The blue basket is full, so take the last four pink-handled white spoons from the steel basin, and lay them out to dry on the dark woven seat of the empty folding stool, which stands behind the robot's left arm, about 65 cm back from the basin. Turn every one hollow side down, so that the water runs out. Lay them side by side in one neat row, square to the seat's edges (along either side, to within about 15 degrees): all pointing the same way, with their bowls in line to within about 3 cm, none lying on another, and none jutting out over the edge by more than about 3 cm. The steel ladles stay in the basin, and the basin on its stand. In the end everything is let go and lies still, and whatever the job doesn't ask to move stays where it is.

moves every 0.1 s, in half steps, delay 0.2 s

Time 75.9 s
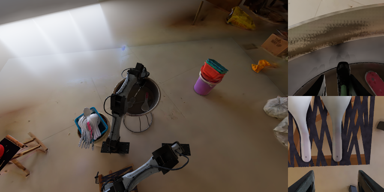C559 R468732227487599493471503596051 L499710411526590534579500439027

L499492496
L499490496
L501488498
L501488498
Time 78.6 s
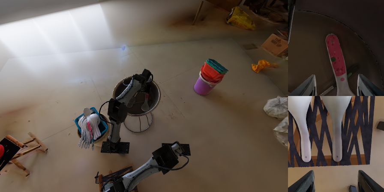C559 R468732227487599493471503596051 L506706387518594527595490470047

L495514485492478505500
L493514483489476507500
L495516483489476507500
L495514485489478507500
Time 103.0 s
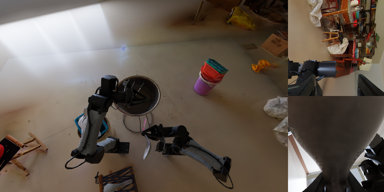C559 R499663289404476488523403510023 L504631326597522503523404484047

R470532494484516490490 L529464536496494501500
R465530498486518491490 L521472529497494501500
R458530491484518490490 L514482520497494503500
R451534472483512489490 L510486512
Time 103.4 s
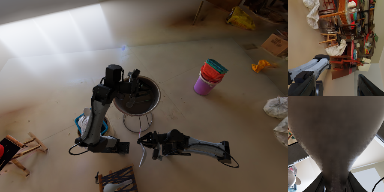C559 R493670282402486488511403520023 L511623333598522503522404483047

R449528471480512491490 L506498506494496504500
R451516478478514496490 L501510503490496505500
R451502476476514502490 L499512502492498504500
R451492472473512503490 L499510502492498504500
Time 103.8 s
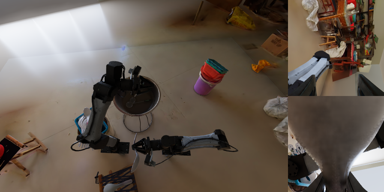C559 R485683274401504490494404526023 L512619335598521504521404482047

R450480469472512507490 L499510502492498504500
R446474468470512506490 L501510503494498504500
R444478467468512505490 L501506503
R445484465467512503490
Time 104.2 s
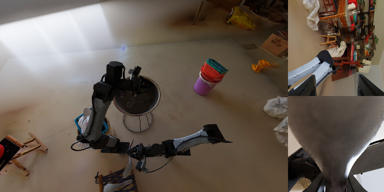C559 R477695268402520494480407532023 L512620335597522504523404484047

R445492465467512498490
R445500463466512494490
R445508463467512492490
R449522465467512486490
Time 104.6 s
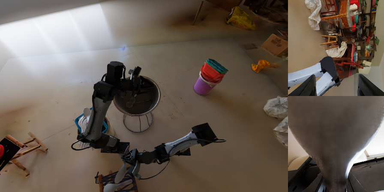C559 R470701262404529497472412539023 L512621336597523505524404486047

R452536463469512480490
R455542467468514476490
R455546465468516471490
R460552469467518467490
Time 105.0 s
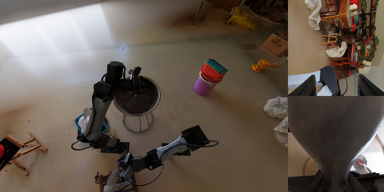C559 R461710256410543499463422551023 L512621335597523505524404486047

R464556470468520465490
R472564473469520461490
R476568472468520459490
R482568472469522457490
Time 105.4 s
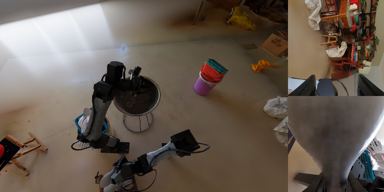C559 R455720252420560503454437562023 L512621335597523505524404486047

R487568476469524457490
R491566484469526457490
R494566487470526455490
R497564490469526457490
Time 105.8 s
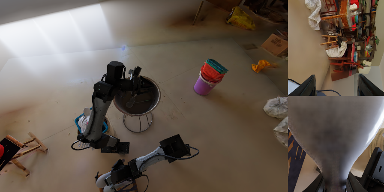C559 R452731248436577504449454573023 L512621335597523505524404486047

R498560495471528457490
R504554495472526460490
R504548495473526463490
R506540494476524468490
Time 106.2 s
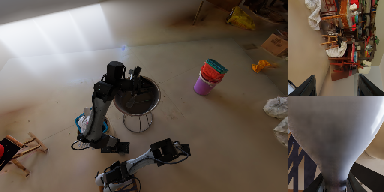C559 R450741247455589502451473583023 L512621335597523505524404486047

R504534495479522471490
R504530495482518474490
R501526496482516479490
R501518498484514486490
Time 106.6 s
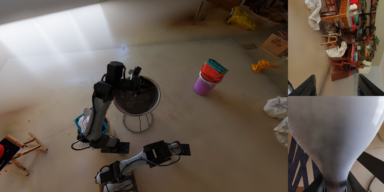C559 R451747247471596500457487589023 L512621336597523505524404486047

R501516498486514486490
R497516497484514486490
R493516495484514486490
R496518499486512486490
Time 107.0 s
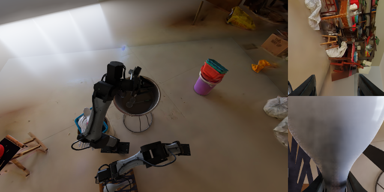C559 R452750247479598498461494592023 L512621336597523505524404485047

R500516500487510489490
R499512497488510491490
R497508497489508496490
R493506495490506498490
